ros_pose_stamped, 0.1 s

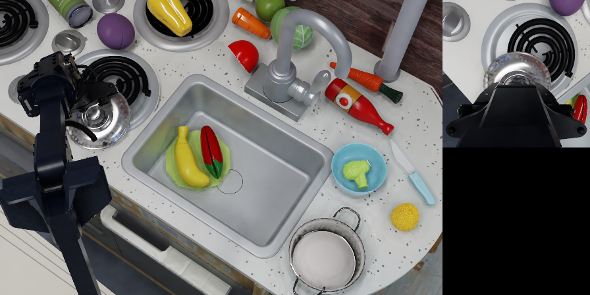R 256 277 111, 24 7 -97, 80 -58 16, 43. Camera -22 -142 953, 36 25 -90, 57 -82 0
pose: {position: {x: 0.2564, y: 0.2773, z: 0.1111}, orientation: {x: 0.881, y: 0.456, z: 0.124, w: 0.026}}
gripper: {position: 0.0434}

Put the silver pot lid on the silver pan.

pose: {position: {x: 0.2563, y: 0.2736, z: 0.1061}, orientation: {x: 0.882, y: 0.454, z: 0.122, w: 0.031}}
gripper: {position: 0.0440}
